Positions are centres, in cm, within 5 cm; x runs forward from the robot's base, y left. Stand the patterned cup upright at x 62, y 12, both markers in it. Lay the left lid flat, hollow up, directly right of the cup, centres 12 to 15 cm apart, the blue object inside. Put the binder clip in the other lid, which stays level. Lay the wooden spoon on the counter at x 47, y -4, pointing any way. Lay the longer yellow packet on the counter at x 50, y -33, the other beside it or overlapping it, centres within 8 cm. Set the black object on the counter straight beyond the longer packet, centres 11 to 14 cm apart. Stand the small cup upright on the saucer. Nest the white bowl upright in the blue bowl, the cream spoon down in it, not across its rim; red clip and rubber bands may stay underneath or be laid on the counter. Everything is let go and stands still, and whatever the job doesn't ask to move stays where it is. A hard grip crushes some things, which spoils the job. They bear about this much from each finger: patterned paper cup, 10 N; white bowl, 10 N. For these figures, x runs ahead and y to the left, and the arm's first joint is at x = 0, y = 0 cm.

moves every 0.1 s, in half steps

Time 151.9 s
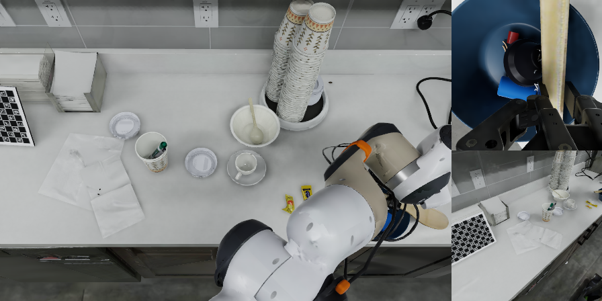C562 R614751344499600500549500587023e521653274

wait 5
R494478501
R487454501
R463450500
R439452495
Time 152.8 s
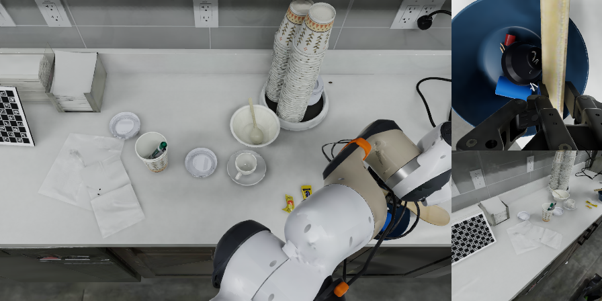C562 R613746346500600502548498588023e519650273

R417470489496500502490
R407484484494500501490
R406494483
R409498483
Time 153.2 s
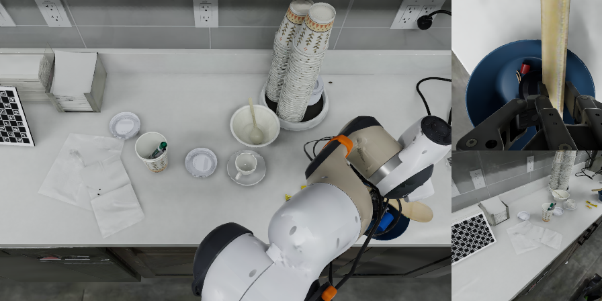C562 R599744346498600502547499588023e513643270

R411498482
R413496481
R415494480497502498490
R417492481
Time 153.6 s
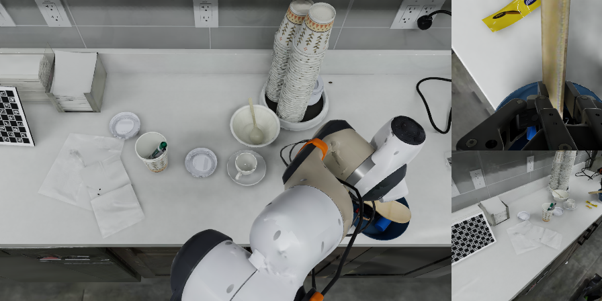C562 R585744346498600501546500589023e506637266

R419490483
R419490485498502496490
R419490485
R419492488
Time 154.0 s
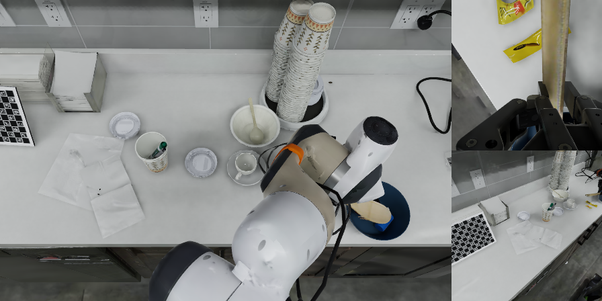C562 R572744345498600500546501589023e501632261

R421492489498502496490
R421490489
R423490490
R423490493501502496490
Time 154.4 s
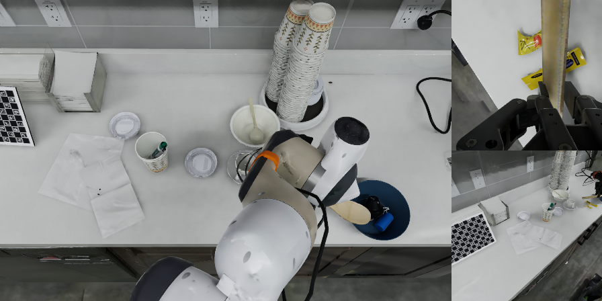C562 R558745344498600500545501589023e496628256

R423490493
R423488493
R425488494501502496490
R425488494
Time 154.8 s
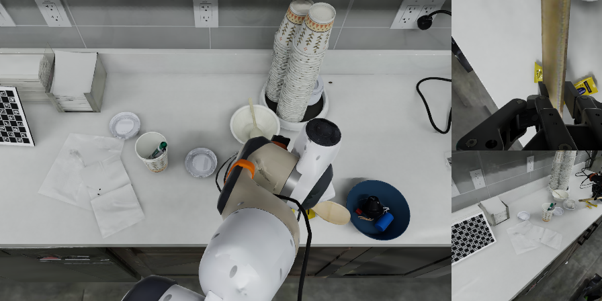C562 R545745344498600500544501590023e493626251

R425488497
R427490498
R427492498501502496490
R428496500
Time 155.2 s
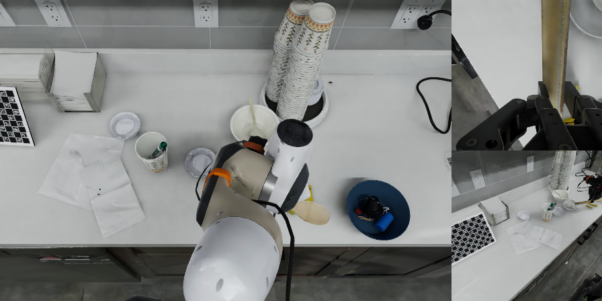C562 R531745343498600500543501590023e491624246

R428500500
R430504501
R432508502501502496490
R433510503
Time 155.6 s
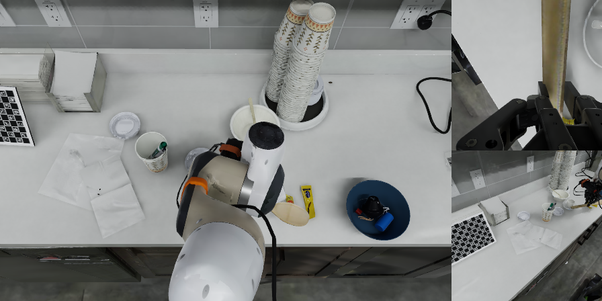C562 R518747343498600500542501591023e488623244

R435514504
R435518504
R436522506
R436524506501502496490
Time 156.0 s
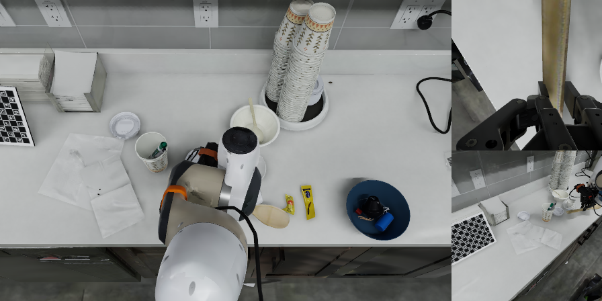C562 R505751342498600500542501591023e487622244

R437526508
R439528509
R439530512
R445532514
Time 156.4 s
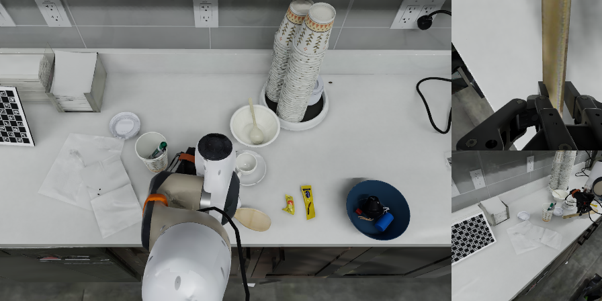C562 R493755341498600500541501591023e485623244

R463528517
R479530519
R490532520
R496532519
